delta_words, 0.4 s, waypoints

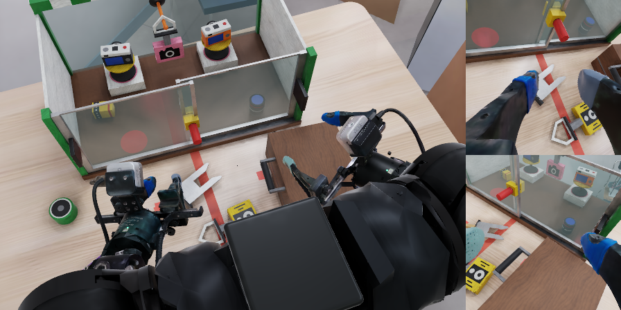R 119 584 347, -72 28 64, 64 -11 76, 93. L -109 618 291, 16 44 88, 96 -28 -3, 35. Camera 787, 0 88 48, 100 0 0

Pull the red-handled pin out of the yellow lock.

L right 35 down 43 away 96 tipnear 10 ccw 14 tipright 14 close 1
